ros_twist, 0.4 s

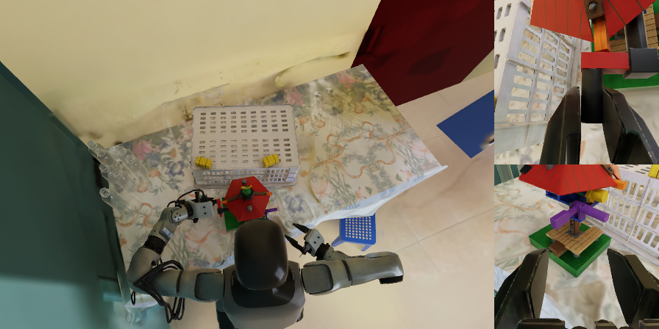R 164 -122 178, 65 72 -25, 74 -67 -3, 43. L 284 150 179, 42 -65 -63, -87 -9 -49, 15. Camera -43 47 1163, 43 -3 -90, -6 -100 0

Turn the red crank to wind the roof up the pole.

right_twist: {linear: {x: 0.000, y: 0.000, z: 0.000}, angular: {x: 0.00, y: 0.00, z: 0.00}}
right_gripper: {position: 0.044}
left_twist: {linear: {x: -0.001, y: 0.001, z: -0.002}, angular: {x: 0.00, y: 0.00, z: 0.00}}
left_gripper: {position: 0.000}
